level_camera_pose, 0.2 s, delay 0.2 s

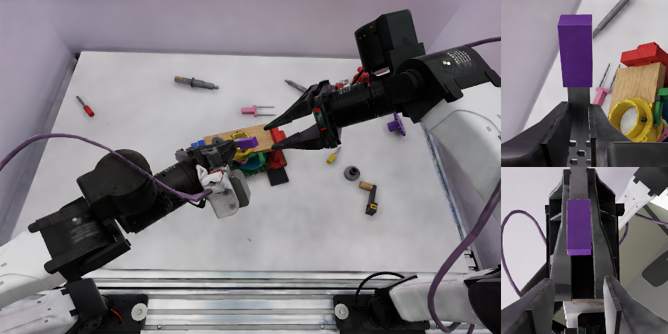R 53 372 250, -85 53 1, 41 67 -62, 29. L -21 415 249, 78 11 61, 39 67 -62, 12. Camera 704, 3 89 46, 100 -3 0
R513593312415553501541567438029 L495604312578511561539567438012

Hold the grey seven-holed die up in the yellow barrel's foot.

R507597313414551500540568439030 L495604312578511561539567438000
